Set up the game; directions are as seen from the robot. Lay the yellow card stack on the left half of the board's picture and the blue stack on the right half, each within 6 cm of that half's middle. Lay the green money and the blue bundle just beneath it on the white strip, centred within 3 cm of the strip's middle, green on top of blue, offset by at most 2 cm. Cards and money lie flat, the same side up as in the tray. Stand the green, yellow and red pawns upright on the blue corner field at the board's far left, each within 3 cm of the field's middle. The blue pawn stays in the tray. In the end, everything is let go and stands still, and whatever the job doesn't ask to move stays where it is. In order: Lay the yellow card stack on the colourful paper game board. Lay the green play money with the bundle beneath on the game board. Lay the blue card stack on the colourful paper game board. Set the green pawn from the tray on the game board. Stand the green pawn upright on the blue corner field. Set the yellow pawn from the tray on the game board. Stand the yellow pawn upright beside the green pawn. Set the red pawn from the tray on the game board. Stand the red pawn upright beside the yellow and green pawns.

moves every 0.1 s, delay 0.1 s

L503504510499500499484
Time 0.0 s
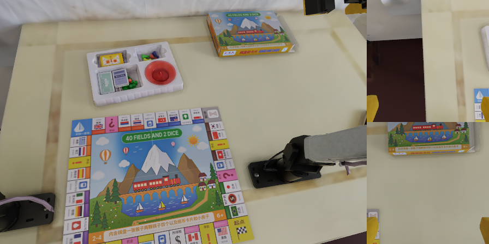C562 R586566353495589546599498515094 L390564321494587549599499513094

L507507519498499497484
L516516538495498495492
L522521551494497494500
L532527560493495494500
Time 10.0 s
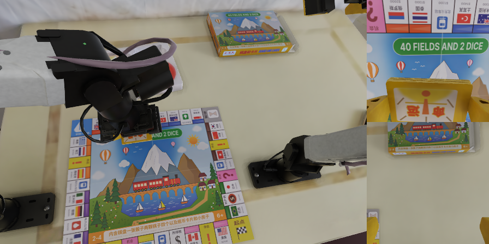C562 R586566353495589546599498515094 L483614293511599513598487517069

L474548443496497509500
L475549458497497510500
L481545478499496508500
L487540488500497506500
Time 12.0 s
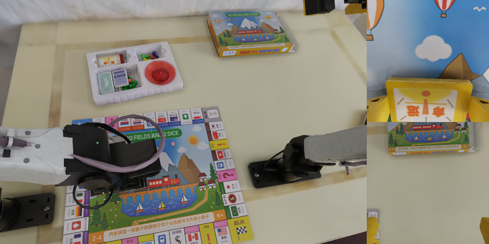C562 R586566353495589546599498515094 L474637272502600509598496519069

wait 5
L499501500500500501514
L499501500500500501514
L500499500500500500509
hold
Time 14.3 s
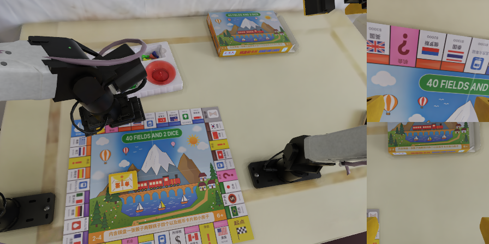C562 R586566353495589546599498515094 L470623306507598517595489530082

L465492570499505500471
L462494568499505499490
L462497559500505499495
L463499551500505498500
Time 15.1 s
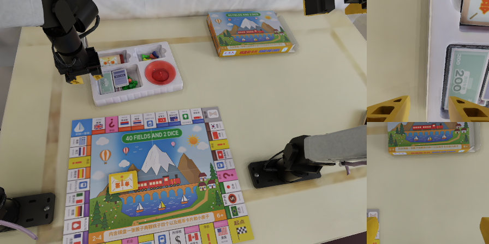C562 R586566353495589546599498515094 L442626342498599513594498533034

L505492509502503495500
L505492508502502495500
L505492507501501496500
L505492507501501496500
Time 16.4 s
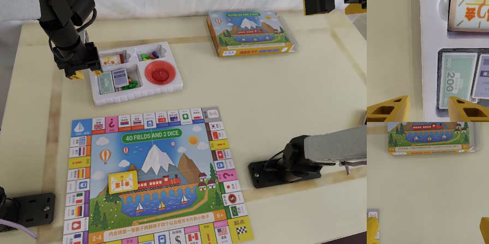C562 R586566353495589546599498515094 L443624344502599513595494530034

L502512496497500502500
L501511496497500502500
L501510496497500502500
L501511496497500502500
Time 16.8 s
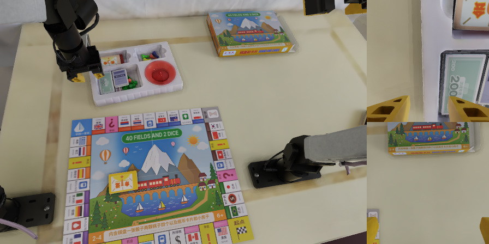C562 R586566353495589546599498515094 L443628344501600510595496530034

L502510496497500501500
L502509497497500501500
L502508497
L502507498
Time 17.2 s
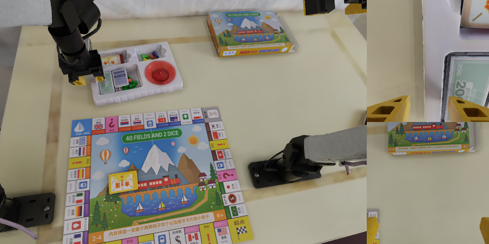C562 R586566353495589546599498515094 L443631343500600506595498530034

L501504498
L501503497
L501503497
L501503497
L501503497
L501503497
L501503497
L501503497
L501503496
L501502497
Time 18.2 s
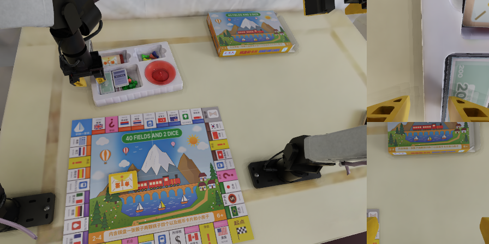C562 R586566353495589546599498515094 L443632343500600506596499530034

L500501498
hold
hold
hold
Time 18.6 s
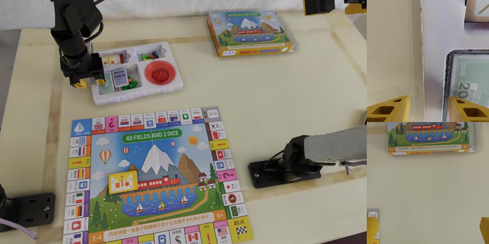C562 R586566353495589546599498515094 L443632342499600505596499529034

hold
L500499500500500500488
L500499500500500500488
L500499500500500500494
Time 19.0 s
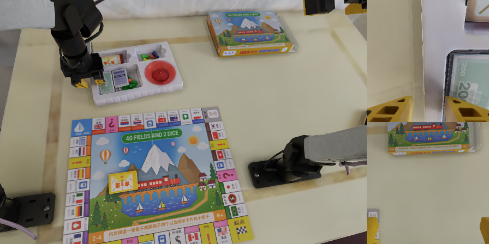C562 R586566353495589546599498515094 L443632342500600505596499530025

L500499500
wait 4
L500501500499500501500
L500503500
L500504501
L500505500498500501500
L499506499
L500505500
L500503501
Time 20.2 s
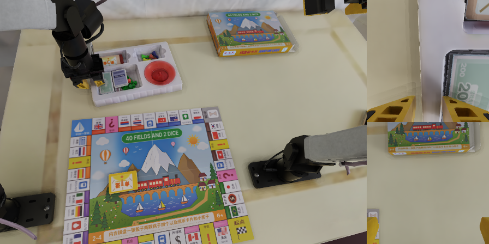C562 R586566353495589546599498515094 L443633342499600504596499530023

L500503502
L500503501
L500503501
L500501502
L500500502
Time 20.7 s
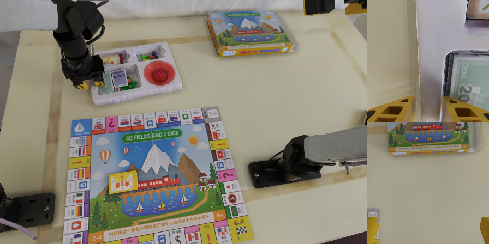C562 R586566353495589546599498515094 L443634342499600503596500530023

L500499502
L500499502
L500499502
L500499502
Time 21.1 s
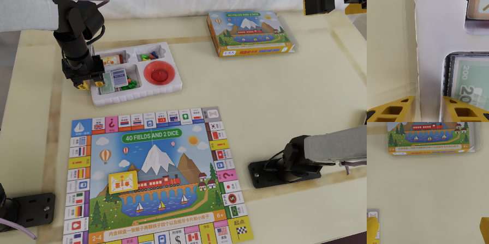C562 R586566353495589546599498515094 L443634342499600503596500530023

hold
hold
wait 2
L499500500500500500509
L499500500500500500509
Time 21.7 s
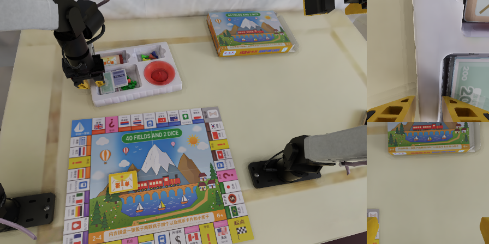C562 R586566353495589546599498515094 L444634342499600503596500530023

L499500500500500500505
hold
hold
hold
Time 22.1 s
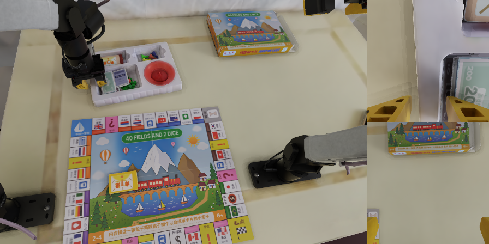C562 R586566353495589546599498515094 L444634342499600503596500530031

L499500500500500500510
L499500500500500500510
L499500500500500500505
hold
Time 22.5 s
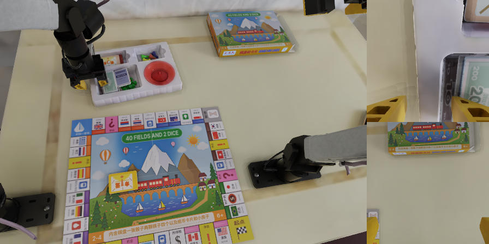C562 R586566353495589546599498515094 L444634342499600503596500530040

hold
hold
L500500500500500500509
L500500500500500500509
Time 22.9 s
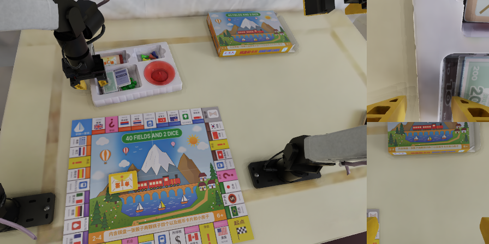C562 R586566353495589546599498515094 L444634342499600503596500530042

L500500500500500500505
hold
hold
hold
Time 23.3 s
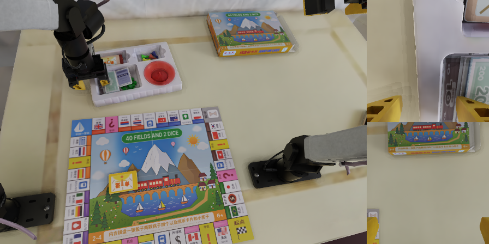C562 R586566353495589546599498515094 L444634342499600503596500530048

L500500500500500500509
L500500500500500500509
L500500500500500500505
hold
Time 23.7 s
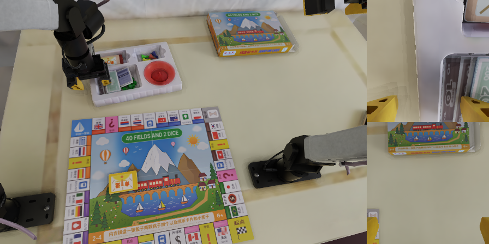C562 R586566353495589546599498515094 L444634342499600503596500530057

hold
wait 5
L500491500
L500482500
L504478502
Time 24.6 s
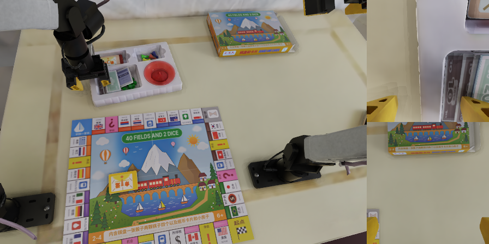C562 R586566353495589546599498515094 L443634341498600502596501530057

L507477505504500499500
L518482504506500498500
L528484502507500498500
L539484501509500498500
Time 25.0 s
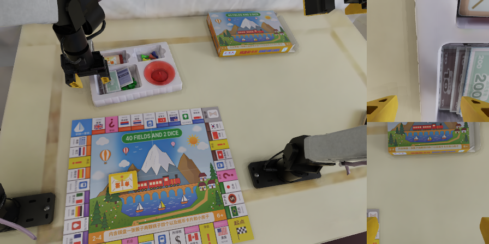C562 R586566353495589546599498515094 L444631342498600501596502530057

L544483502510499497500
L537484504510498497500
L528485505508497497500
L514487505506497498500
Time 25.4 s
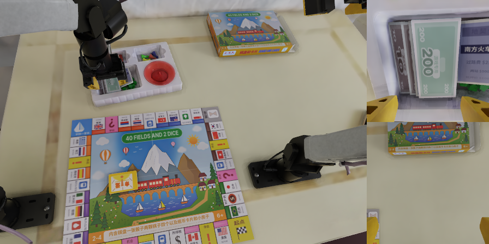C562 R586566353495589546599498515094 L458629340499600507596499527057

L508489506505497498500
L505491505504498499500
L505491504504499499500
L505491504504500499500
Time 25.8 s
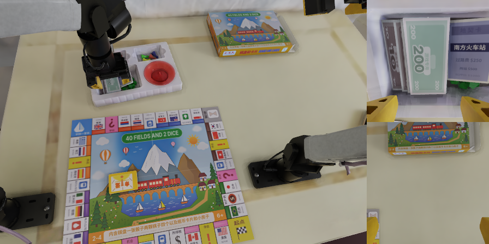C562 R586566353495589546599498515094 L459628340500600508596498530057

L505492503504500499500
L504492504504500498500
L502492503503500499500
L501492501
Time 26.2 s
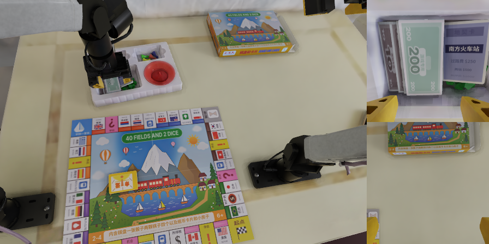C562 R586566353495589546599498515094 L460628341500600510596497529057

L501494501
L501497500
hold
hold
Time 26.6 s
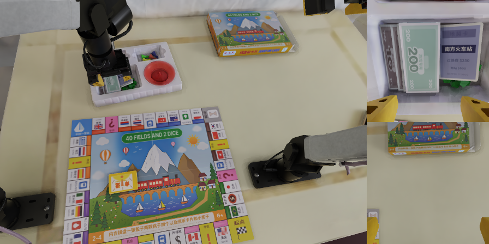C562 R586566353495589546599498515094 L461626342500599512595496529057

hold
L497506499498499500500
L495511498497499500500
L493516497496498501500
L492519496495498501500
L492521494494498501500
L492524493493498502500
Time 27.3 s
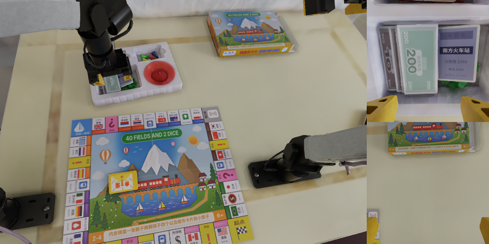C562 R586566353495589546599498515094 L461626342501599513595495529057

L491527492492498502500
L491528492492498503500
L491530492491499503500
L491530492491499503500
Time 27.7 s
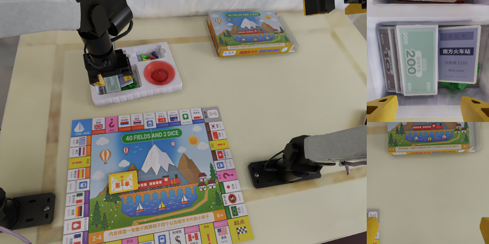C562 R586566353495589546599498515094 L461627342501599513595495530057

L492529493491499503500
L492527493491498503500
L492525494492498502500
L493522495493498502500
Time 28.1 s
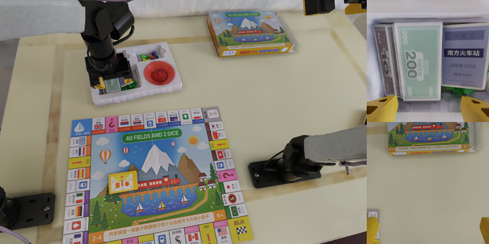C562 R586566353495589546599498515094 L461630342499599510595498530057

L493519495494499501500
L493519495494499501500
L493519495494499501500
L493519495494499502500
L495517494494499501500
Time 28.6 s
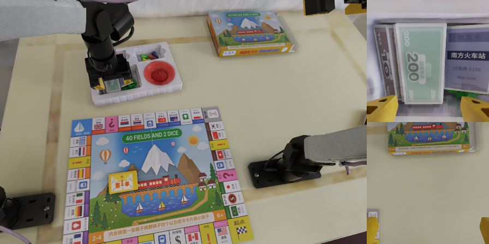C562 R586566353495589546599498515094 L460631342498600509595499531057

L498512494496500500500
L499506495
L499504496
L499503496
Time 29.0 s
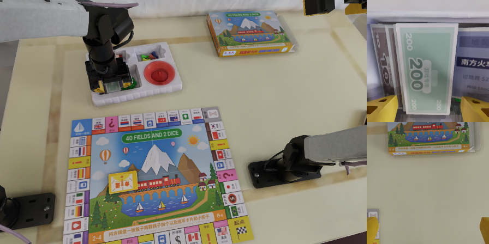C562 R586566353495589546599498515094 L459634341498600506595500531057

L499503497
L499503497
L499503497
L499503497
L499503497
L499503497
L499502497
L499503497
L499502497
L499503497
L499504497
L499504496498500501500
L498504496
L498505496
L499505497
L498505496
L498505496
L498505496
L498505496
L498505496
L498505496
L498505496
L498505496
L498505496
L498505496
L498505496
L498505496
L498505496
L498505496
L498505497
L498505496
L498506496498500502500
L498506496497500502500
L498507496497500502500
L499507497
L499507497
L499507497
L499507497
L499507497
L499507497
L499507497
L499507497
L499507497
L499507497
L499507497
L499507497
L499507497
L499507497
L499507497
L499507497
L499507497
L499507497
L499508497498500502500
L499508497497500502500
L498509497497500502500
L498509497497500502500
L499509497497500502500
L499509497497500502500
L499509497497500502500
L499509497497500502500
L499509497497500502500
L498509497497500502500
L499509497497500502500
L499509497497500502500
L499509497497500502500
L499509497497500502500
L499509497497500502500
L499509497497500502500
L499509497497500502500
L498509497497500502500
L498509497497500502500
L499509497497500502500
L500504498499500501500
L500498499500500500500
L501496497
L502493496501500500500
L501493496
L501494497
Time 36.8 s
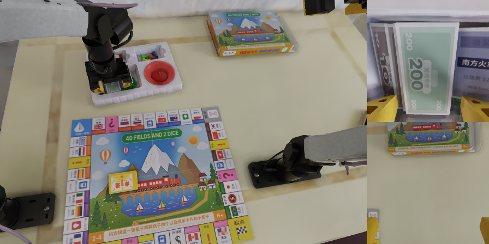C562 R586566353495589546599498515094 L459634341498600506595500532057

L501494498
L502493499
L502493499
L502493499
L502493499
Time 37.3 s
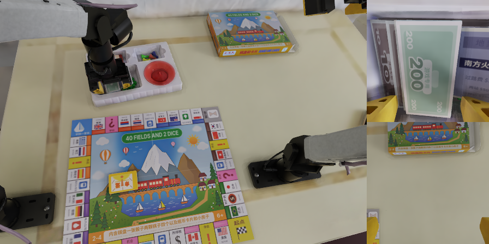C562 R586566353495589546599498515094 L459634340498600505595500532057

L502493500
L502493501
L503493502
L502494503
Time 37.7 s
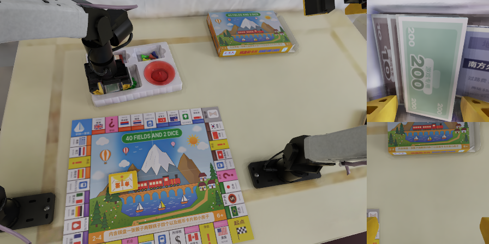C562 R586566353495589546599498515094 L459634339498600505595500532057

L502494503
L501495503
L501495504
L500496503
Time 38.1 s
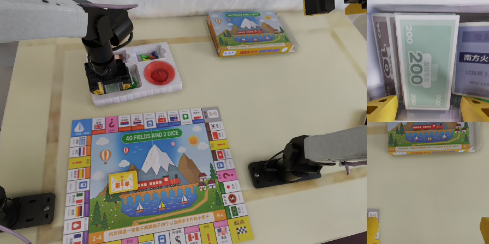C562 R586566353495589546599498515094 L459633339498600505595500532057

L500498503
L500498503
L500499502
L500499502
L500499502
L500499502
L500499502
L500499502
L500499502
L500499502
L500499502
L500499502
hold
L500500501499501499500
L500501500
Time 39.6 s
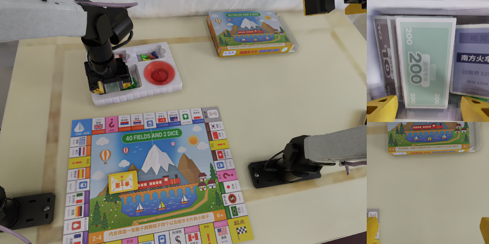C562 R586566353495589546599498515094 L459633340499600506595499532057

L501502499498501499500
L501503498497502500500
L501503498497502500500
L502505498496502499500
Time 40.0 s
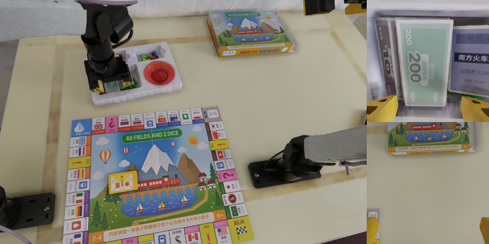C562 R586566353495589546599498515094 L459632340499600506595499532057

L501507497496503499500
L502508497496502499500
L501509497496501500500
L500508498497501500500
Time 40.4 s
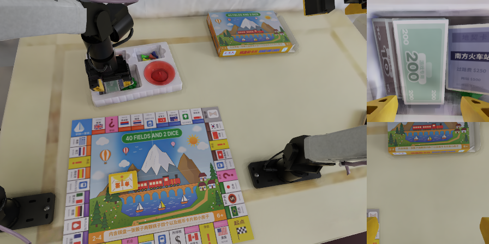C562 R586566353495589546599498515094 L460631340499600506595499530057

L500505498
hold
hold
hold
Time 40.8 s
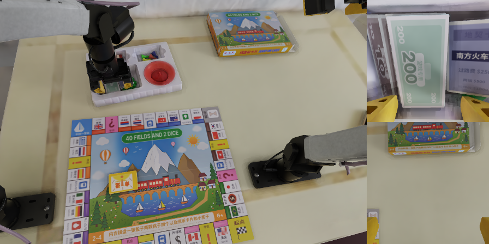C562 R586566353495589546599498515094 L460633340499600503596500529057

L498501499
L498501499
L498502498
L498503497499499501500
L498504497
L498505497498500501500
L498506497
L498506497
L498504498
L498504497498499501500
L498504497
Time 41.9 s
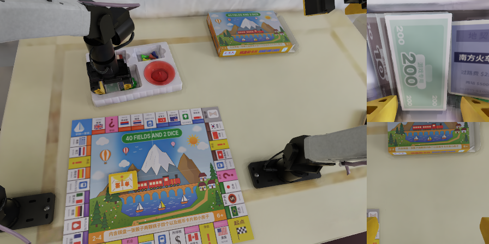C562 R586566353495589546599498515094 L460634340499600502596500529057

L498504498
L499503499
L499501499
hold
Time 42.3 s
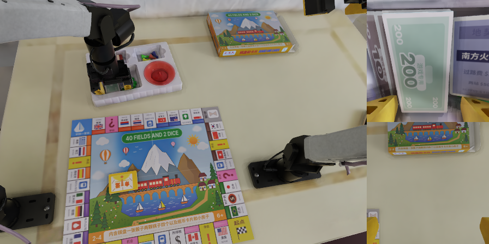C562 R586566353495589546599498515094 L460635339499600501596501529057

hold
L499501499500500501495
L499501500500500501495
L500501499500500500492
L500500500500500500492
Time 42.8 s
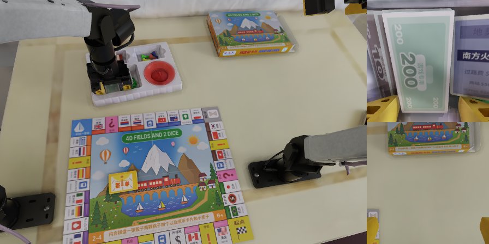C562 R586566353495589546599498515094 L460635339499600501596501529052

L500500499500500500492
L500500500500500500492
L500500500500500500492
L500500500500500500492
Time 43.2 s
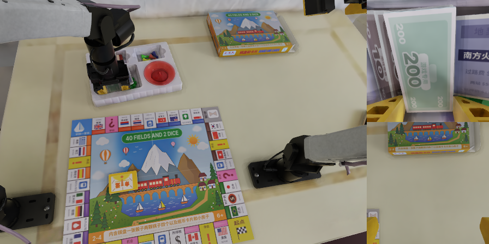C562 R586566353495589546599498515094 L460635339499600501596501529041

L500500500500500500492
L500500500500500500495
L500500500500500500495
L501491501503500499506
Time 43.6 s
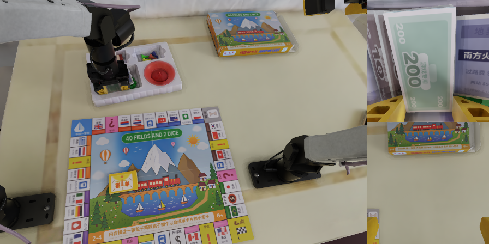C562 R586566353495589546599498515094 L460635339499600501596501529040

L501482503505500498500
L503471504508500496500
L504460507511500495500
L510459508510500495500
L513467508508500496500
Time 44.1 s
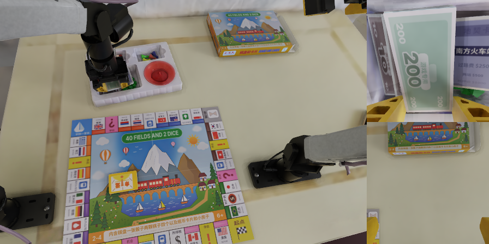C562 R586566353495589546599498515094 L460630340501600505596498529040

L515475509506500497500
L516478508505500497500
L517482507505501498500
L516486506504501498500
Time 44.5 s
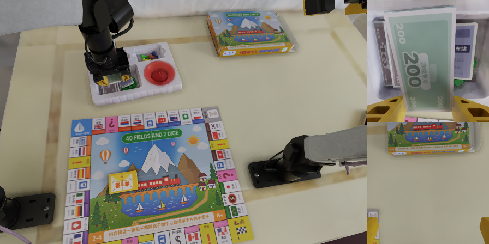C562 R586566353495589546599498515094 L462625342503600508595495530040

L515490505503501499500
L515492505
L514493505
L511493504
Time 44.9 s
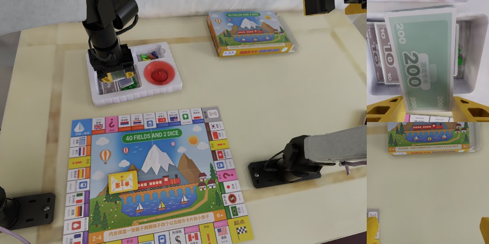C562 R586566353495589546599498515094 L465623343504599509595494530040

L508493503
L507494502
L507494502
L507494502
L507494503
